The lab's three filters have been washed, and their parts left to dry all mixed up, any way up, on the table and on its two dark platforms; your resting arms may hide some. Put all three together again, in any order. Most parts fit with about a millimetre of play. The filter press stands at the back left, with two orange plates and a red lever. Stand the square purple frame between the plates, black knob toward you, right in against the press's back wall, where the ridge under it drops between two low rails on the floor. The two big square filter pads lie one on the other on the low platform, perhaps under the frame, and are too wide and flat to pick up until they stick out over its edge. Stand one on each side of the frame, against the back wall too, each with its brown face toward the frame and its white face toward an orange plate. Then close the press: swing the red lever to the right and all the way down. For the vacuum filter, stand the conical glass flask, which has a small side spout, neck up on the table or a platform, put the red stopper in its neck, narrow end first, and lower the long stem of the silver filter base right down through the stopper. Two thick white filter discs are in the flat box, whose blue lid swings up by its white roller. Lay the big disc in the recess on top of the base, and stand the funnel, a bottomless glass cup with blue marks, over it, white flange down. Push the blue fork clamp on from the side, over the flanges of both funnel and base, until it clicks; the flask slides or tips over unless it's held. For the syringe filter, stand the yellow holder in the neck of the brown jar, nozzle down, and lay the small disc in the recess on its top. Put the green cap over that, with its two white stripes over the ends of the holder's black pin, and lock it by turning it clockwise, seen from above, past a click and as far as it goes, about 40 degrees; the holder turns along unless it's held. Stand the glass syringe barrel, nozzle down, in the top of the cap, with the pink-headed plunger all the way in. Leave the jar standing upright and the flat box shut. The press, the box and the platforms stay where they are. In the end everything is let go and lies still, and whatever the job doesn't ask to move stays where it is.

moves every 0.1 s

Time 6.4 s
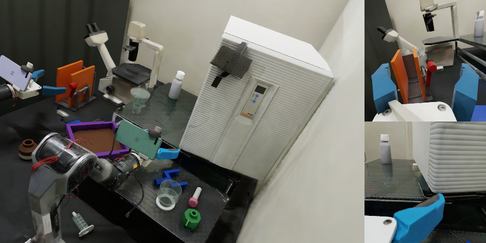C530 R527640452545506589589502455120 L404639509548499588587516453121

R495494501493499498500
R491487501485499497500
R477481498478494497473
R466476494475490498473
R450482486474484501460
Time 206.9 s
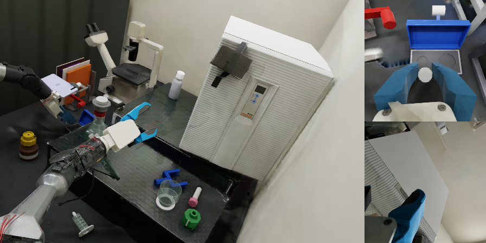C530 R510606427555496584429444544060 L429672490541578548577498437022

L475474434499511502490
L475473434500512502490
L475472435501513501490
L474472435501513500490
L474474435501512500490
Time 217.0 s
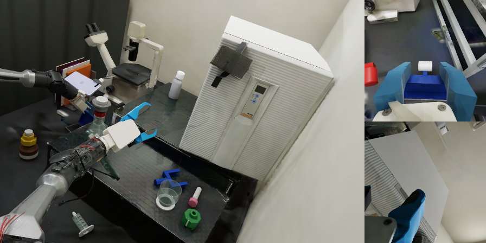C530 R510606427555496584429444544060 L453667511545566560580499441050

L501491505502500498500
L500493504
L500493504
L500493503
L501493502
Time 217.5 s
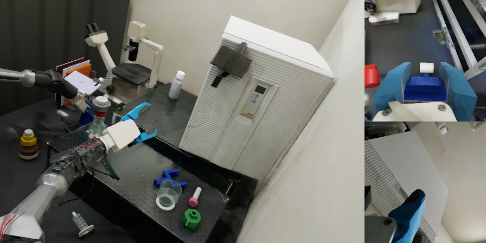C530 R510606427555496584429444544060 L452667512545565561581499441050

L501494501
L501495501
L501496500
L501496500
L500497500
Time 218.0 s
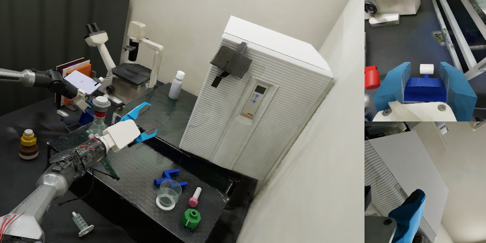C530 R510606427555496584429444544060 L453666512546565561580499441050

L500498500
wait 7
L502505501
L503509502
L504512503
L503514502
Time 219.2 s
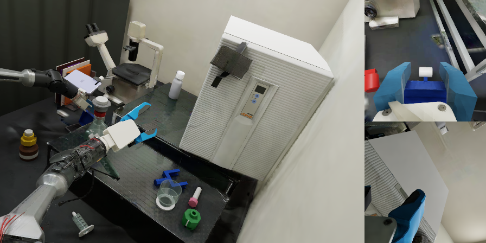C530 R510606427555496584429444544060 L454665513547563562580498440050

L502518502499501501500
L502519502
L502521502
L500521500498501503500
L500521499498501503500
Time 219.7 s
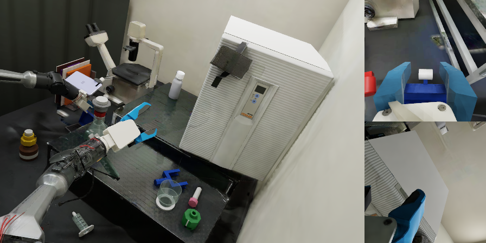C530 R510606427555496584429444544060 L455667514548563562580499440050

L501521499498501502500
L500519499
L500518499
L499517498498500502500
L499517497498500502500
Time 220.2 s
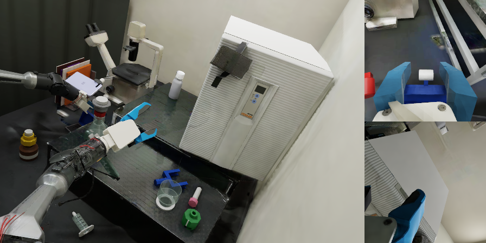C530 R510606427555496584429444544060 L455668515548562562579499439050

L499517497498500502500
L499516497498500502500
L499513498
L499509498499500502460
L500504499499500501460
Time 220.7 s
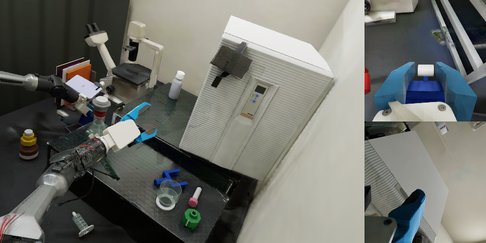C530 R510606427555496584429444544060 L455672514547564561579499439030

L500501499500500501465
L500500500500500501477
L500500500500500500477
L500500499500500501477
hold
hold
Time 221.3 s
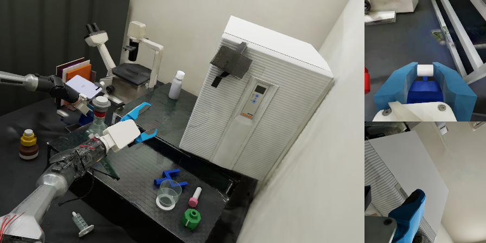C530 R510606427555496584429444544060 L455672514547564561580499439024

hold
hold
L496496494499500501490
L492491489497501502490
L487490483495500504490
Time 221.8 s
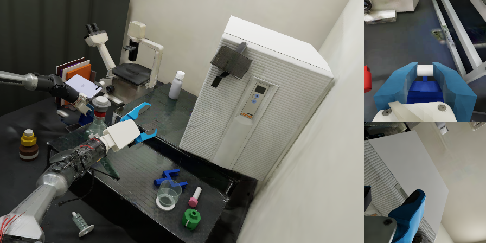C530 R510606427555496584429444544060 L454671513546565560580499440024

L484488479495501505490
L482491478495501505490
L482493477495501504490
L482496476495501504490
L482498476495501504490
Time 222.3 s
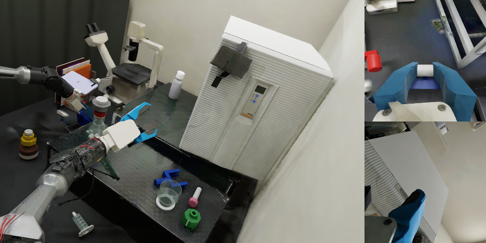C530 R510606427555496584429444544060 L448667505543572555580499440024

L482501476495501505490
L482504476494501505490
L482507476494501504490
L482509477495501504490
L483512478495501504490
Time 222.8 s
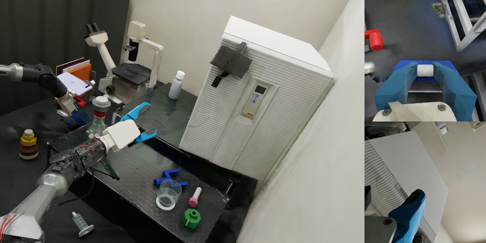C530 R510606427555496584429444544060 L441669496538578550580499440024

L484514479495501504490
L485516480494501504490
L485518482494501504490
L489513487496501503490
L491513490497501503490
